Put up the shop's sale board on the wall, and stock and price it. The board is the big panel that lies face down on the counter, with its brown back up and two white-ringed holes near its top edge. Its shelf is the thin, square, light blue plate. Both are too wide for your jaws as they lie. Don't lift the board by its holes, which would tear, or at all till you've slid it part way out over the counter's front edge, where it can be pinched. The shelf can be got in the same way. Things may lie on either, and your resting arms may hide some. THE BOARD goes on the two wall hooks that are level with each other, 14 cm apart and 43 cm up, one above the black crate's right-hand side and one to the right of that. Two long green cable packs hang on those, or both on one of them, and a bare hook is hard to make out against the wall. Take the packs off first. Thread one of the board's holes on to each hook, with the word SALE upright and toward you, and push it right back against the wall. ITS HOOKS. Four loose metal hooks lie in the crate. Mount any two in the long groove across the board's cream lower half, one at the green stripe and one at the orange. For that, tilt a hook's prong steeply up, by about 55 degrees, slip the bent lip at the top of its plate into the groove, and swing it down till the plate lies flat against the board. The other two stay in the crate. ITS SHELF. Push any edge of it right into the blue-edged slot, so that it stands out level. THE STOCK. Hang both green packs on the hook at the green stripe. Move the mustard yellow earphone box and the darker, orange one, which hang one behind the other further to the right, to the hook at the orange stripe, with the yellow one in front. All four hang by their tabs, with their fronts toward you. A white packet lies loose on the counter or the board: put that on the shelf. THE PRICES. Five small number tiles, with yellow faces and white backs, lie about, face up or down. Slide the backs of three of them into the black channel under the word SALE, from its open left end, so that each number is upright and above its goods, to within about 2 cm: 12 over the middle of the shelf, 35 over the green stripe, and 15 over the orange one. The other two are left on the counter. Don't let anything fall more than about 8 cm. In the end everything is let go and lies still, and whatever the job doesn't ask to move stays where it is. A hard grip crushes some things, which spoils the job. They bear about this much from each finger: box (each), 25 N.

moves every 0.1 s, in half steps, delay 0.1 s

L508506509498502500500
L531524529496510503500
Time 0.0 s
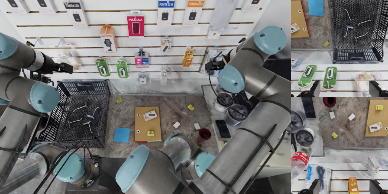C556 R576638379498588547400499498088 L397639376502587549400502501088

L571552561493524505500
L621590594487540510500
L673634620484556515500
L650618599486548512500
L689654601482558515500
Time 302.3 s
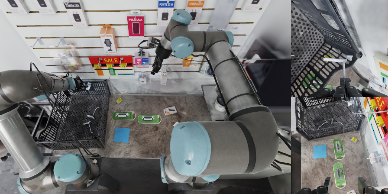C556 R504661400468595500517505598052 L387730426577560522538430560004

L582382545461474446497
L589360548454472439497
L587354549449474435497
L578364542452480441497
L560392533462486453497
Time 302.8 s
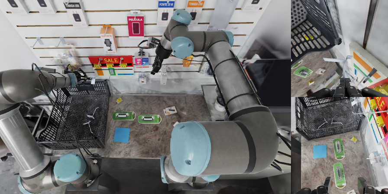C556 R504661400468595500517505598052 L398713432588542523511437577004

L538426522474490468497
L522456513485494482497
L511478506492498491497
L505490503495498495497
L502496502
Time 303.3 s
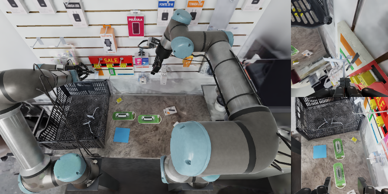C556 R504661400468595500517505598052 L404702435593530522497447585004

hold
hold
hold
hold
hold
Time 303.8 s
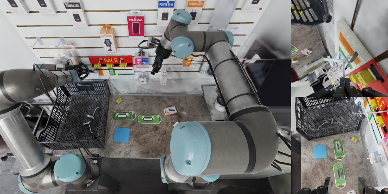C556 R504661400468595500517505598052 L404702436593530523496448585004

hold
L500502502
L501500506
L499498508
L500498510
L500496512502502502497
L500496512
L500496510
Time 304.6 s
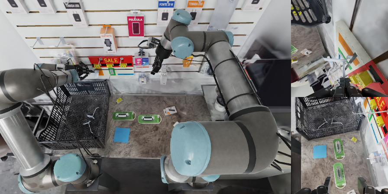C556 R504661400468595500517505598052 L404702437593530523496448585004

L500496510
L501496508
L501496508
L499496508
L499496506
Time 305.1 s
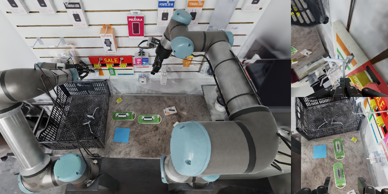C556 R504661400468595500517505598052 L405701438593530522497447585004

L499496506
L499496508
L499498506
L499496506
L499496508
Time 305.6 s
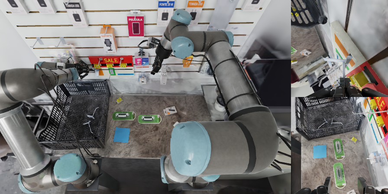C556 R504661400468595500517505598052 L404701439593530522497447585004

L501496506
L501496506504500499497
L501496506
L501496504
L501496504
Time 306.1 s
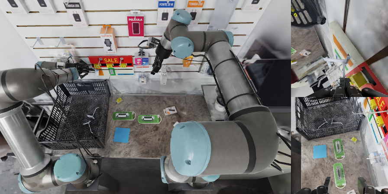C556 R504661400468595500517505598052 L404701439593530522497446584004

hold
hold
hold
L500502500508500501497
L502506498514500500497
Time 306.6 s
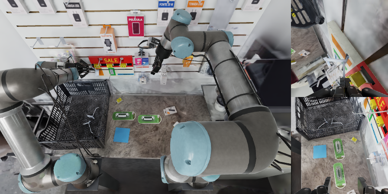C556 R504661400468595500517505598052 L404700440593529523497445584004

L503510493524500500497
L504514489531500501497
L504516489536500500497
L504516489539498502497
L504518489541498501497
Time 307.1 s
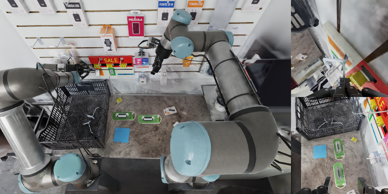C556 R504661400468595500517505598052 L405702439593526527497433575004

L504518489541498501497
L506518489540500500497
L506518489540500500497
L509518491540500500497
L511518490540500500497
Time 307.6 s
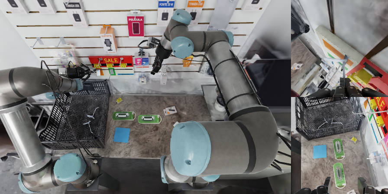C556 R504661400468595500517505598052 L406704438593520532497420560003

L509516492536500500497
L507516493533500501497
L505516495535500500497
L503516495535500500497
L504516497535500500497
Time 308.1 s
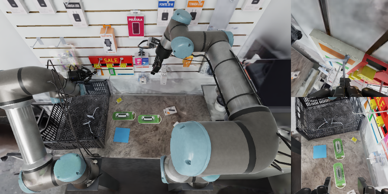C556 R504661400468595500517505598052 L407706437593513535497409542003

L501514496531500501497
L502512498523500502540
L502508498515500504540
L500506498508500509540
L500504500504500513540
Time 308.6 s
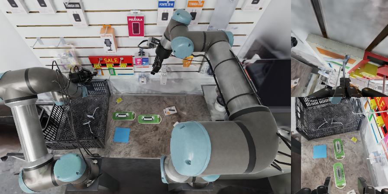C556 R504661400468595500517505598052 L408708437593510537498405530017

L500504500501500520528
L500500498500500524514
L495500495499500520500
L492500491500500514500
L488498490499500508500
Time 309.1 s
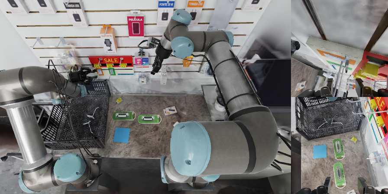C556 R504661400468595500517505598052 L407709437591518537507405530045

L488498490
L486498490
L486498490
L487498492
L489496492
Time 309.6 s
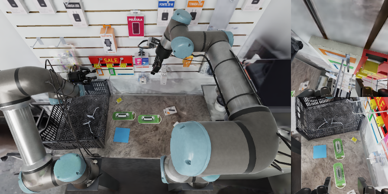C556 R504661400468595500517505598052 L406709436591520537509405530045

L489496494
L491496493
L491496493
L491498493
L491498493
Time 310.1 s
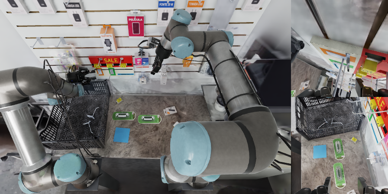C556 R504661400468595500517505598052 L405708435591520537509405530045

L491498493
L491498493
L491496493
L491496493
L491496493
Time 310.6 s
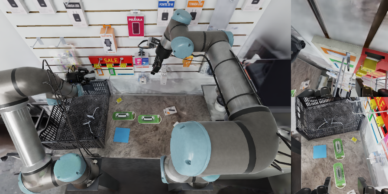C556 R504661400468595500517505598052 L404708434591520537509405530045

L491496493
L491498495
L493498497
L495498497
L496498499
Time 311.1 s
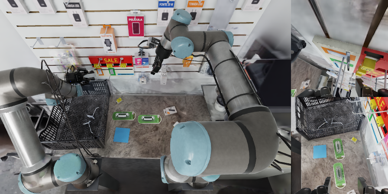C556 R504661400468595500517505598052 L403708434591520537509405530045

hold
hold
hold
hold
hold
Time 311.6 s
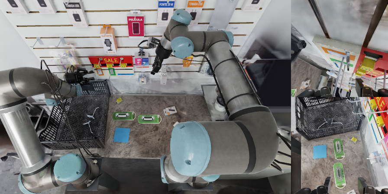C556 R504661400468595500517505598052 L403708433591520537509405530045

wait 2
R496510503500498498500
R487538506503490493500
R469580509508480485500
R449628510512466476500
R428672506517452467500
R410708496522442460500
R398730482525434455500
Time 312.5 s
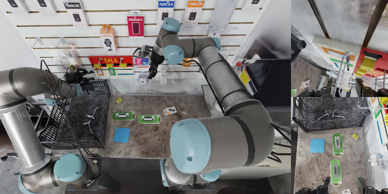C556 R497677401478598502502499600052 L402708433591520537509405530045

R420682481521448466500
R418682467523446464500
R420678454525446466500
R418678442526444463500
R422668434527446465500
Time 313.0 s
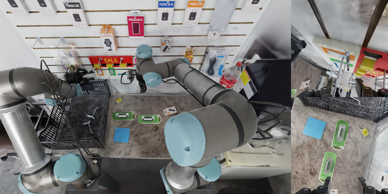C556 R485704398495599509474490596052 L402708433591520537509405530045

R435644434523452470500
R453608445519464477500
R469570460512476486500
R484540476507486491500
R492522487503492495500
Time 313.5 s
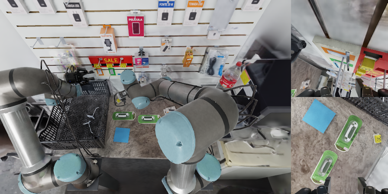C556 R476723389506598520452485586052 L403708433591520537509405530045

R497512492
R499506496
R500504498
hold
hold
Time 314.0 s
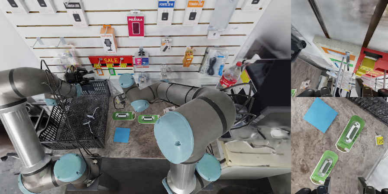C556 R476725388506597521449485585052 L403708433591520537509405530045

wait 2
R494508501502496500500
R478534504503484495500
R455572507505468491500
R430616505508446487500
R409660499511428480500
R395694487514412475500
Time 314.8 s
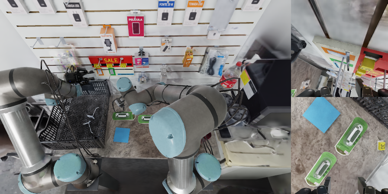C556 R471733389507597524439485578052 L403708433591520537509405530045

R389720467516402473500
R394730448518398471500
R422678454515422477500
R434672444514426475500
R447656438513432478500
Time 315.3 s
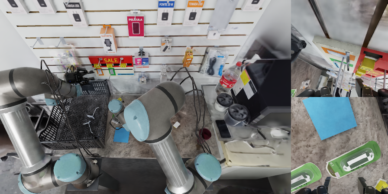C556 R456764384506594534409491540052 L403708433591520537509405530045

R458644438513438478500
R469616446509448482500
R481578460508466489500
R488546478505480493500
R494524489504490497500
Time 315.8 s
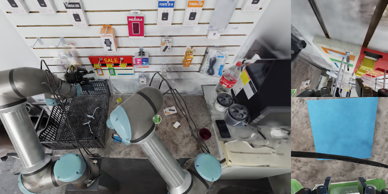C556 R450783376504591541401499512052 L403708433591520537509405530045

R497510494
R498504498
hold
hold
hold
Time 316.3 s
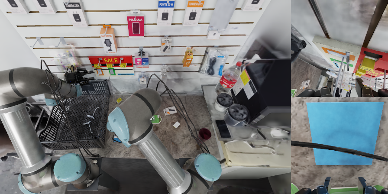C556 R450785375503591542400500508052 L403708433591520537509405530045

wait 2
R500512502
R500524502
R500526502
R501530504
R501532504
R500526502
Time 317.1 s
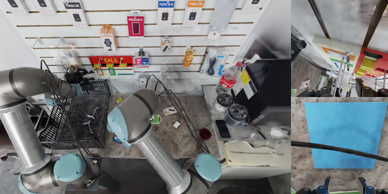C556 R450788375503591542400500508052 L403708433591520537509405530045

R500520502
R500514500
R500508498
R499506496
R499504496
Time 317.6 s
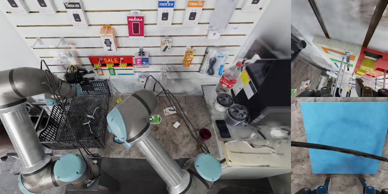C556 R450791375503591542400500508052 L403708433591520537509405530045

R499502492
R498502490
R498500486
R497500484
R496500474500498500500
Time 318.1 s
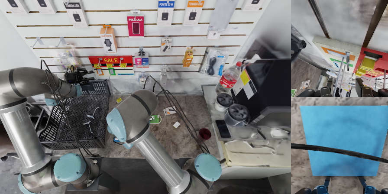C556 R450791374503591542400500508052 L403708433591520537509405530045

R495500466
R495498468
R494498464500496500500
R496498460
R494498464
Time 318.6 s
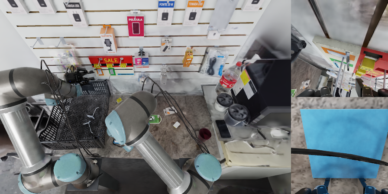C556 R449792369503591542400500507052 L403708433591520537509405530045

R494498461500496500500
R493498459
R496498462
R496498460500496500500
R495498458
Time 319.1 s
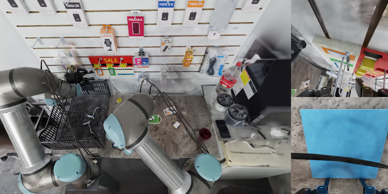C556 R448792363503591542400500505052 L403708433591520537509405530045

R496498462
R495498458500496500500
R495498456
R496498462500496500500
R496498460500496500500
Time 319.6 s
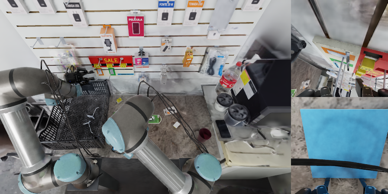C556 R448792357502591542400500504052 L403708433591520537509405530045

R495498458500494500500
R496498462
R496498460
R495498458498496502500
R496498462
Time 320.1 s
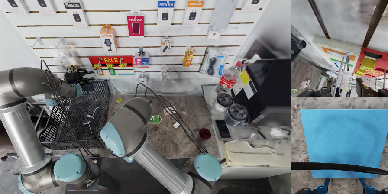C556 R447792352501591542400501501052 L403708433591520537509405530045

R495498458498496502500
R497498456
R496498460
R498498460500496500500
R497498458
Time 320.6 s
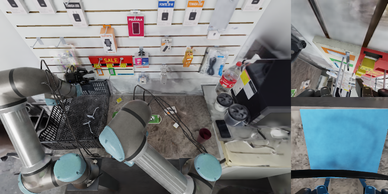C556 R447792345500591542400500499052 L403708433591520537509405530045

R498498464
R498498464500496500500
R498498464
R497498472
R497498472
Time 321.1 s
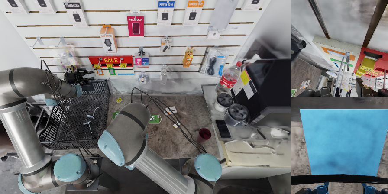C556 R447792340499591542400500497052 L403708433591520537509405530045

R497498472500498500500
R498498476
R499496482
R498496488
R499486496
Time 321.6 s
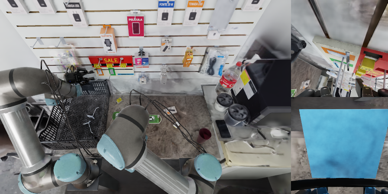C556 R447792336499591542400500496052 L403708433591520537509405530045

R498478502
R497468507
R497462509
R498458512
R498458512
